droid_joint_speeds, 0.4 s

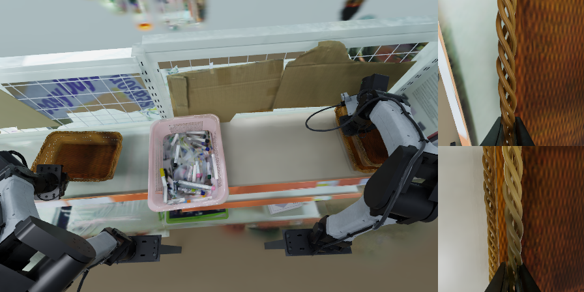R joints -19 100 77 -49 16 -26, 351 -480 123, 20 -35 -91, 4 -93 37, 8. L joints 49 75 52 -46 11 -41, 212 506 116, 37 15 -92, 93 -7 37, 9. Camera -16 -4 790, 44 0 -90, -4 -100 -2

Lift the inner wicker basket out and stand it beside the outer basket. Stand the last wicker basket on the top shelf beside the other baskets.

[0.00, 0.01, -0.02, 0.02, -0.01, 0.00, 1.00, -0.01, 0.02, 0.21, -0.20, 0.00, -0.01, 1.00]
